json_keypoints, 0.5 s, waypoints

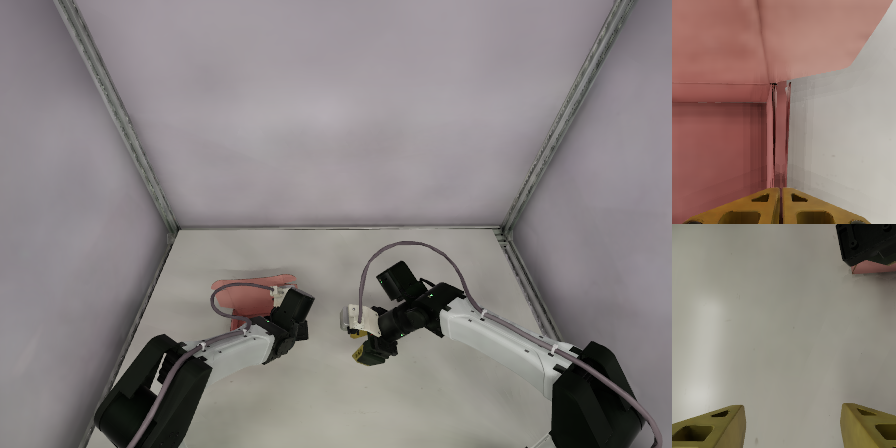R 259 -12 147, -3 66 -75, 100 2 -2, 40. L 367 154 55, 62 6 -78, 11 -99 1, 0. Camera -73 42 861, 70 -2 -71, -1 -100 1
{"right": {"points": [262.2, -91.0, 237.1, 228.7, -12.8, 147.3, 288.7, -11.5, 146.2]}, "left": {"points": [292.0, 147.8, 148.4, 367.6, 144.5, 54.6, 365.4, 164.4, 54.4]}}

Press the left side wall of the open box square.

{"right": {"points": [262.1, -91.0, 237.1, 228.6, -12.8, 147.3, 288.8, -11.5, 146.2]}, "left": {"points": [289.9, 153.5, 149.6, 362.8, 150.4, 53.8, 360.9, 170.3, 53.8]}}
